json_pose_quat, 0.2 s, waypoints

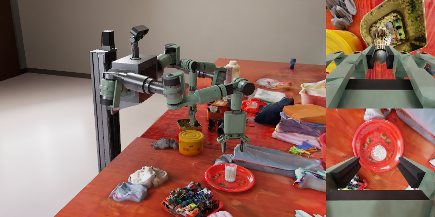R 693 -311 154, 0 0 -100, 91 41 0, 74. L 383 62 127, 2 -1 -100, -10 99 -1, 19. Base. Camera 903 -1719 874, -35 87 -34, 93 37 0
{"right": {"position": [0.693, -0.311, 0.154], "rotation": [0.001, 0.542, 0.840, 0.001], "gripper": 0.074}, "left": {"position": [0.383, 0.062, 0.127], "rotation": [0.009, -0.052, 0.999, -0.005], "gripper": 0.019}, "base": [0.000, 0.000, 0.000]}

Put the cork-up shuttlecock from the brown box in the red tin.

{"right": {"rotation": [0.001, 0.542, 0.840, 0.002], "gripper": 0.075}, "left": {"position": [0.379, 0.063, 0.123], "rotation": [0.002, -0.047, 0.999, 0.001], "gripper": 0.000}}
